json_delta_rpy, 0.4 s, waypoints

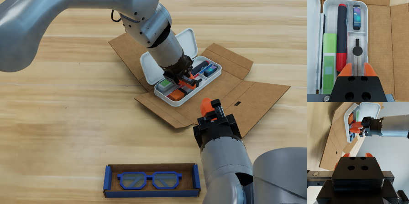R 291 -70 132, 94 0 -33, 30 41 86, 31. L 476 -46 28, 25 -40 -88, -67 -73 14, 22. Camera -62 19 521, 69 4 -72, 4 -100 -1

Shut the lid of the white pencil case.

{"right": {"position": {"x": 0.1, "y": -0.1, "z": -0.2}, "rotation": {"roll": 0.0, "pitch": 0.0, "yaw": -0.1}, "grip": 0.36}, "left": {"position": {"x": 5.8, "y": 2.9, "z": 47.6}, "rotation": {"roll": -1.1, "pitch": -1.1, "yaw": -0.1}, "grip": 0.00}}
